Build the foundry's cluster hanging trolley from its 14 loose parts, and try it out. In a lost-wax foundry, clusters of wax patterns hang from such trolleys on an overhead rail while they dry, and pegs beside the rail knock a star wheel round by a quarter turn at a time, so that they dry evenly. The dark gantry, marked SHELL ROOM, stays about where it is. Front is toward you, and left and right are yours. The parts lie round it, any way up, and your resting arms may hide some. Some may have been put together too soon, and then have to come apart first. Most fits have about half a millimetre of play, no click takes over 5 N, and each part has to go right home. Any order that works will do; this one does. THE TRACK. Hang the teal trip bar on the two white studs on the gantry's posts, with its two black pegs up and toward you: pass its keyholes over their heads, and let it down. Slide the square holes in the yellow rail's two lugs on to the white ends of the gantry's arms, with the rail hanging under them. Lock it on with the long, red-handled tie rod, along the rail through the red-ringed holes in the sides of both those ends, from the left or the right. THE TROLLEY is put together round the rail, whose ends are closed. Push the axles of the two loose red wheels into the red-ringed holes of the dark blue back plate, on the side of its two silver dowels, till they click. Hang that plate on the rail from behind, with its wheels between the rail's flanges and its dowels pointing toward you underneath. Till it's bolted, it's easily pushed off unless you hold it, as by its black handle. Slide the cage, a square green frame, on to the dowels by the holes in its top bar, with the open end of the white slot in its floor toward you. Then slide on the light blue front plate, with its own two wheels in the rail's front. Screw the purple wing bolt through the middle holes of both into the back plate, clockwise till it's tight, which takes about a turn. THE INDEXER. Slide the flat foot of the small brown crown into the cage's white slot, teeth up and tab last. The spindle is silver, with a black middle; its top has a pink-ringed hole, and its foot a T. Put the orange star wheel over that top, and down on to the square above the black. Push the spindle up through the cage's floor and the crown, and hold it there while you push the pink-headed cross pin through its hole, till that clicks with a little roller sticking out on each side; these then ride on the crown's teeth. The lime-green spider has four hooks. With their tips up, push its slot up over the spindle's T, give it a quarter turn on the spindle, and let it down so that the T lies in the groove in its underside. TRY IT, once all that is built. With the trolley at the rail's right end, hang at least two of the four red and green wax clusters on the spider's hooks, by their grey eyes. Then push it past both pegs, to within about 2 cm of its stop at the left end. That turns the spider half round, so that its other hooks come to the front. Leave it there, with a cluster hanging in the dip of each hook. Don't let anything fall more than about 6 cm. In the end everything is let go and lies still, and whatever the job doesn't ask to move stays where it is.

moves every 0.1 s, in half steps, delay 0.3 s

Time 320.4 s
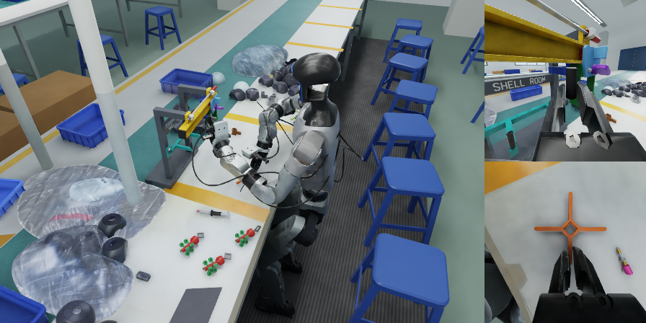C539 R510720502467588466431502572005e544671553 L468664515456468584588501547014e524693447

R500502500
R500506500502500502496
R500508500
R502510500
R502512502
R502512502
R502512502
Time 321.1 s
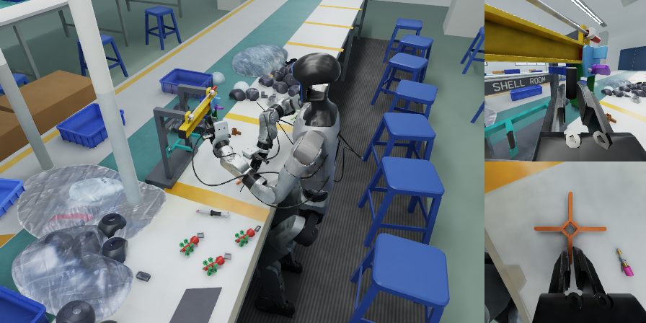C539 R510721501466588466430501572005e545671553 L468664515456468584588501547014e524693447

R502512500
R504512501
R502508500
R500500500500500500496
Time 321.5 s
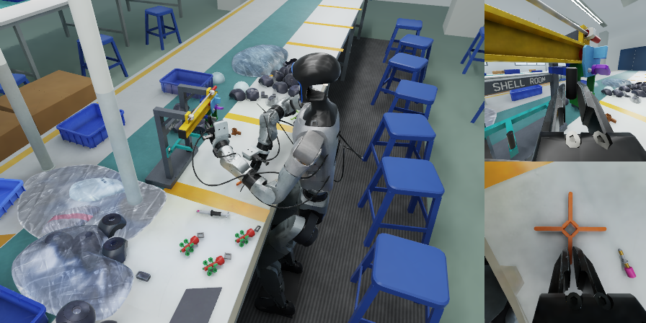C539 R510722502466588466430500572005e545671553 L468664515456468584588501547014e524693447

R500500500
hold
hold
hold
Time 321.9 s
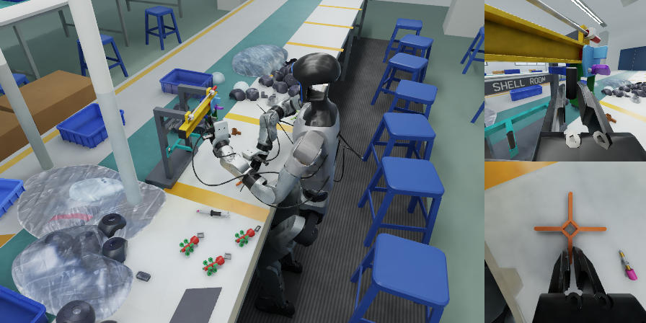C539 R509722501465587465430500571005e545672553 L468664515456468584588501547014e524693447

hold
R500500502500500500516
R500500502500500500516
R500500502500500500512
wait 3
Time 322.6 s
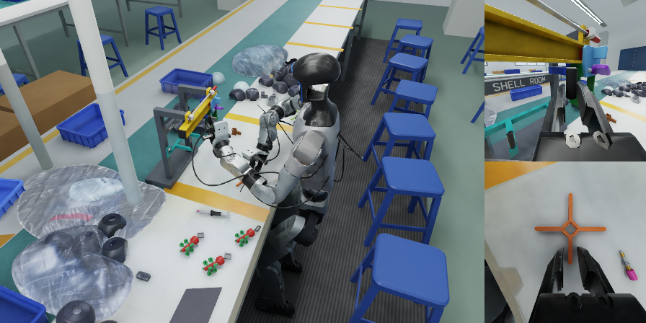C539 R509722501465587465430501571019e545672553 L468664515456468584588501547014e524693447

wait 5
R505488505
R508474511
R511456522498502502500
R512444528495504503500
R489448559494520513505
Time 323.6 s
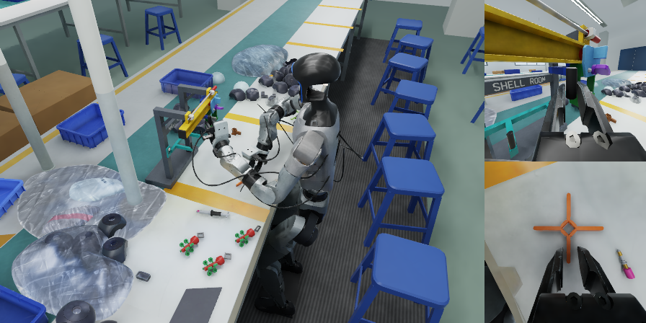C539 R509722502465587466430500572019e546671554 L468664515456468584588501547014e524693447

R468456582493534523505
R450466606491548531500
R439466612490552539500
R442470621492556543500
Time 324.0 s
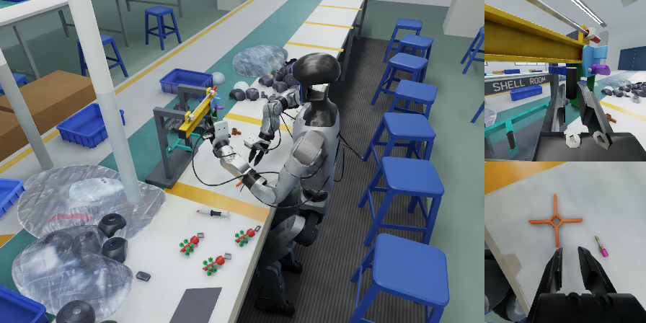C539 R509714514457585470439497579023e553665560 L468664515456468584588501547014e524693447

R445472627493558546500
R457480631493560548500
R464484634495562548500
R478492636497564548500
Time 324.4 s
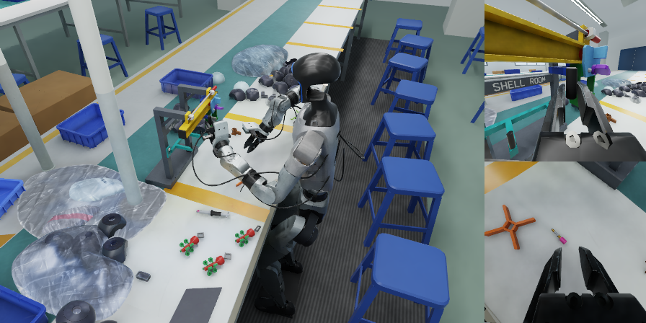C539 R503712532436575483466493594023e566661564 L468664515456468584588501547014e524693447

R486498637497564548500
R502508628498560544500
R513512619498556540500e518544476
R519512592502542529500e511534481
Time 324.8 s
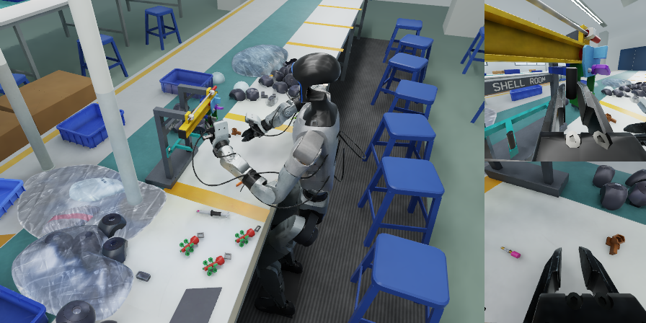C539 R499712553418557507504494600023e576664562 L468664515456468584588501547014e524693447

R521514568501532520500
R517514535501516508500
R509504520501508504500
R505498509
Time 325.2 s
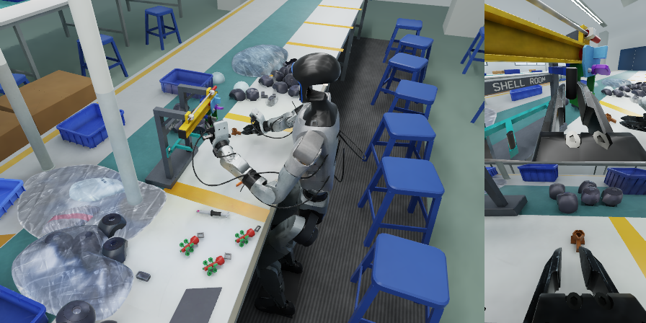C539 R501715572414538534537501593023e579672558 L468664515456468584588501547014e524693447

R503500505
R506500503
R504500503
hold
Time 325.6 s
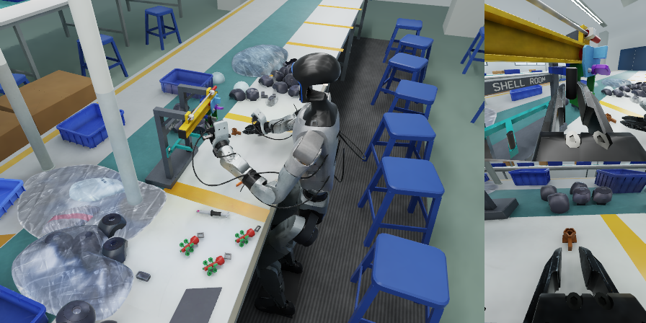C539 R502716574414536537540502592023e580674557 L468664515456468584588501547014e524693447

hold
hold
R493512503
R487526506502498498500
